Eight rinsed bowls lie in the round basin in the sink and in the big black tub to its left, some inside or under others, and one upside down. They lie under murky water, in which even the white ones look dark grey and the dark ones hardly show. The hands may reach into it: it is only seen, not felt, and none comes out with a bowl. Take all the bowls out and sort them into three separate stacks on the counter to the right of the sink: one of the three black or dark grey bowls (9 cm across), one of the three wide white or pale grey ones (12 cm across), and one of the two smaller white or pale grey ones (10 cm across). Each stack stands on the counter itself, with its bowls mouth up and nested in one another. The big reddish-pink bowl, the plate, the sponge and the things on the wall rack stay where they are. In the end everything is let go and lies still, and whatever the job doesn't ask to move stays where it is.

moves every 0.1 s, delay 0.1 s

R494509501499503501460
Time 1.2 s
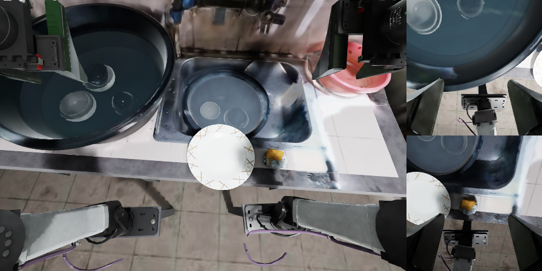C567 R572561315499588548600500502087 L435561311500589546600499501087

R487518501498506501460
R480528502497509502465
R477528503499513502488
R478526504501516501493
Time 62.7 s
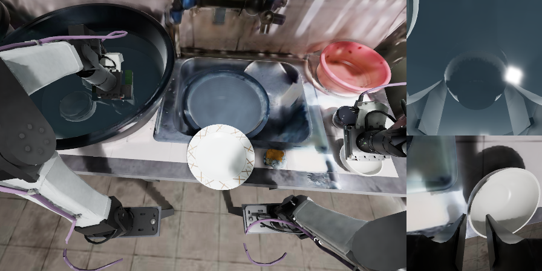C567 R619617291531588536595469492026 L431625341500594533600499502077

R472484487497504509500 L507449494502501495490
R466490490496505512516 L514444487505502491490
R462489496497506514516 L521440482508503487490
R460487499497506516510 L526440479509504484490
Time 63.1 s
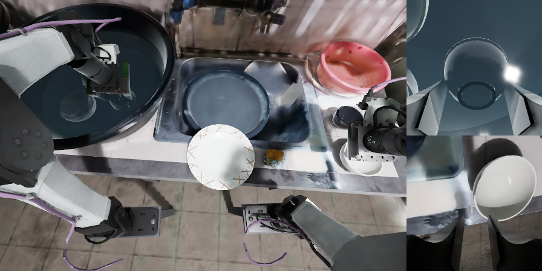C567 R614610288529589536596473490037 L432616341502594534600497501077

R470491498497506513500 L521455483507503486490
R470490497497506514500 L523461481506503485490
R466489498497506515500 L524462478506503483490
R461485500498506516500 L527456473508503481490
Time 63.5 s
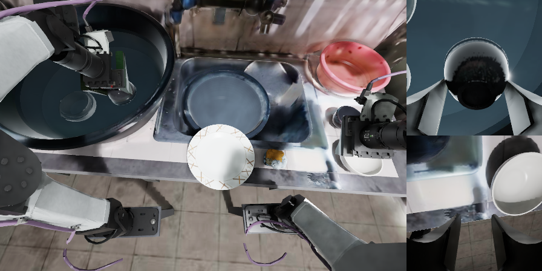C567 R606607289522591534597482487042 L438605337513590541599487497077

R469489499498506514500 L522461478507503484490
R468489498497506515500 L524460478507503484490
R466488498496506516500 L526462478507504482490
R461484501496506517500 L529457474508504480490
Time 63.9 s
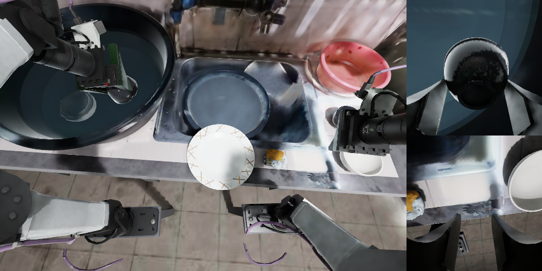C567 R599604291514593534598492483042 L443595333525585546597475494077

R458485500496507519500 L532452472509504479490
R457486499495507520500 L534450472510505478490
R458487497494507520500 L534453473509505478490
R457485498494507521500 L535456473508506477490
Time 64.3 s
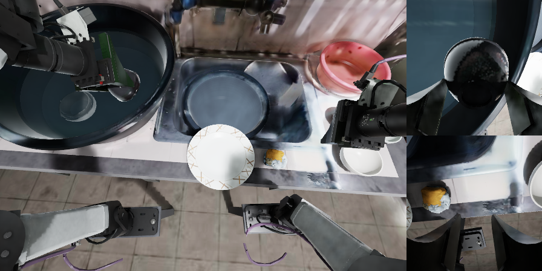C567 R590598293504593536598503480042 L450584327538576553592462489077

R455485499493507521500 L536456473508506476490
R459486498493507520500 L534460475508506477490
R456485498492507521500 L536459476509506476490
R454483498492508523500 L539457478510506474490
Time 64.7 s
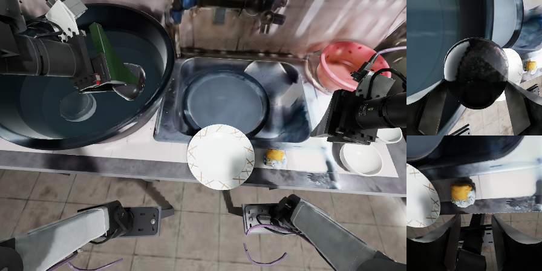C567 R580594295493593536596517476042 L459575321552565555583447483077

R460485498492507520500 L532462485510506478490
R458484498492507521500 L535462490512507477490
R455482498492507522500 L539464493513508476490
R461484497492506519500 L534469493511508479490
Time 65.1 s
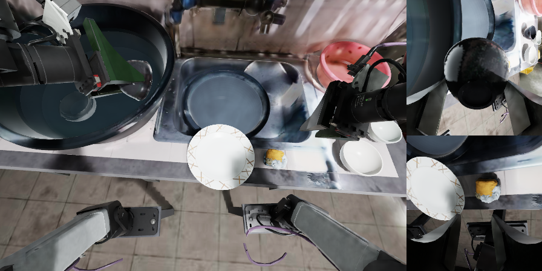C567 R570589297480591536591531472042 L467570317564552557572433481077

R460482498492507520500 L535469497512508478490
R457480499491507521500 L536470502513508476490
R463483498492506518500 L532474500511508480490
R460482499492506520500 L532469502512508478490
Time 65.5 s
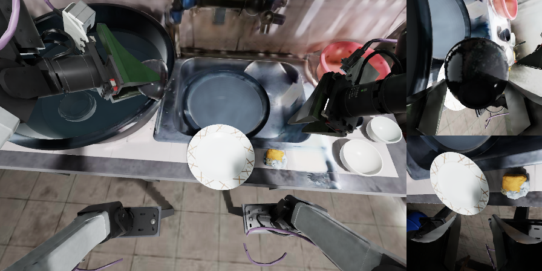C567 R560584299469588537585543469042 L477570317574537556557421477077

R458480499491507521500 L533464504513508476490
R463482499492506518500 L528467501512508480490
R461478501492507519500 L529462500512508479490
R459477502492508520500 L530456503512508477490
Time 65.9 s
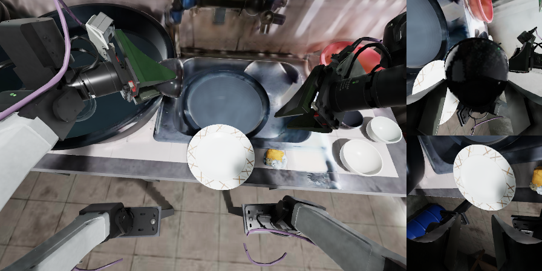C567 R551580300458583536576554465042 L486569319582521554540412475077

R465479501493506517500 L525464501510507481490
R464476504495507518500 L526464502508507479490
R462472506496508520500 L526459503508506477490
R468475505497506517500 L521463502508505482490
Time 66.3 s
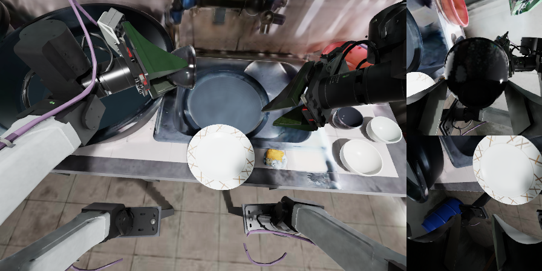C567 R541576301448578534566562458042 L495564320587504550520406472077

R466473506496506518500 L521461503506503480490
R464473507495507519500 L521455505506502477490
R458469508494507522500 L522459505505502477490
R458467508493508523500 L518463504505501479490
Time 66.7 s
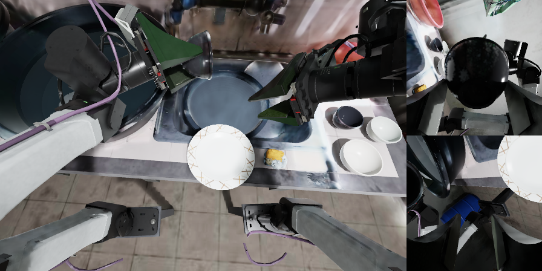C567 R531570303439570536554571455042 L504558321589488544501404473077

R462468508491509523500 L506466502507499485490
R465470509489510523500 L499470500508498490490
R470471509487510522500 L496475500508497494490
R473471508486509522500 L496480500507498496490
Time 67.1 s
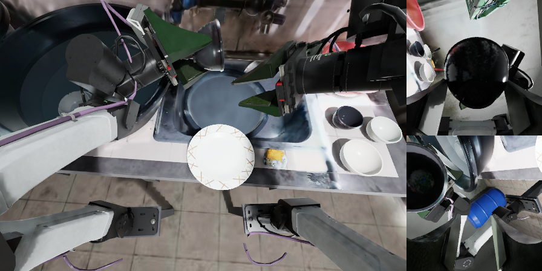C567 R521562305430560539537577448042 L508554322587478543489404474077

R481471507485508520500 L497483500506498497490
R487471506483508519500 L497484500506498497490
R497473504481507516500 L497484500506498497490
R504472504480506514500 L497484500507498497490
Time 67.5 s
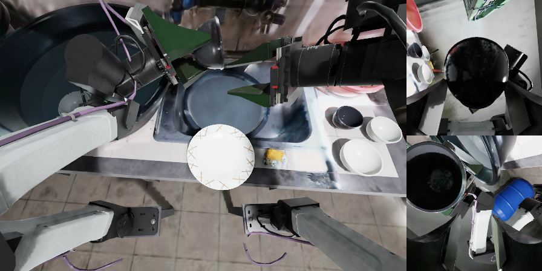C567 R516555307424552539519575437042 L507553322587477544488404474077

R513474503478505512500 L497485500507498498490
R519481501474504510500 L497486500506498498490
R520487497471503510500 L498486500506498498490
R517490493472501509500 L498487500506498498490
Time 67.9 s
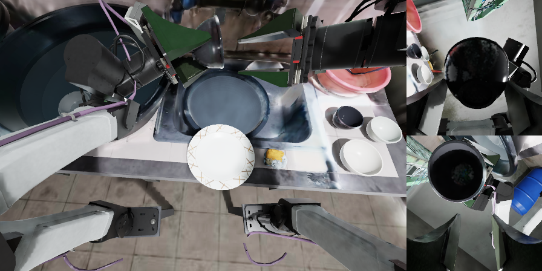C567 R521546311422550539506567426042 L507553322587476544488404473077

R510495490477499508500 L498487500506498498490
R499500491480498507500 L498487500506499498490
R492503494482498507500 L498487499506499498490
R489504498484499506500 L498487499506499498490
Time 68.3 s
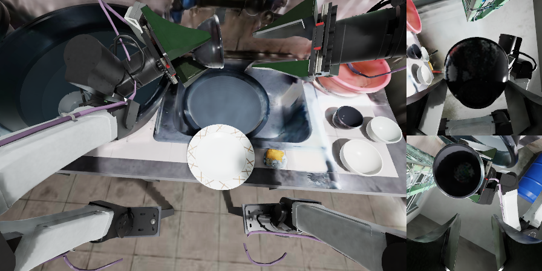C567 R525545311421552532502555416042 L507552323587476544488404473077

R489504501487500505500 L498487499506499498490
R487504500489499505500 L498487499506499498490
R488506502490500504500 L498487499506499498490
R488507503491500504500 L498488500506499499490
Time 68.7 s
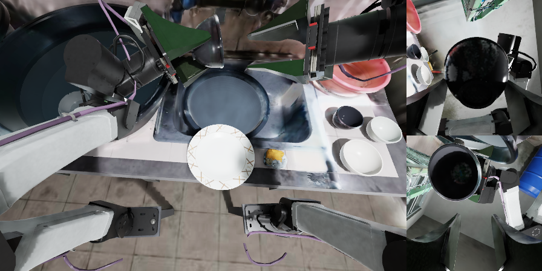C567 R523545311420552529501550413042 L507552322587476544487405473077

R489507503493500503500 L498488500506499499490
R492505502494500502500 L498488500505499499490
R495503501495500502500 L498488500505499499490
R496502500495500502500 L498488500505499499490
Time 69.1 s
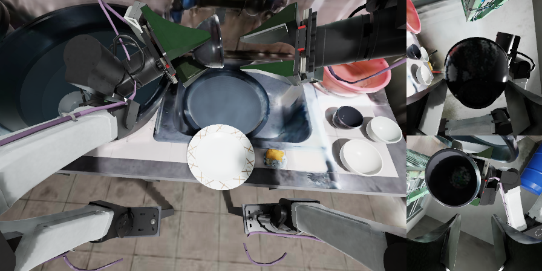C567 R521547311419551528500548412042 L507552322587476544487405473077

R497502499495500502500 L498488500505499499490
R496502499494500502500 L498488500505499499490
R496502498494500501500 L498488500505499499490
R496502498494500501500 L498488500505499499490
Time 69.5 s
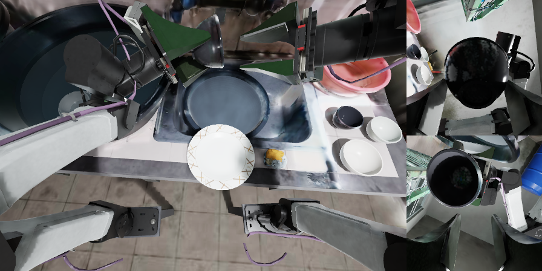C567 R521547312419551528500548412042 L507552322587476544487405473077

R496502498495500501500 L498489500505499499490
R497502498495500501500 L498491499504499499490
R497502498495500501500 L499495499503499499490
R497502498495500501500 L499496499
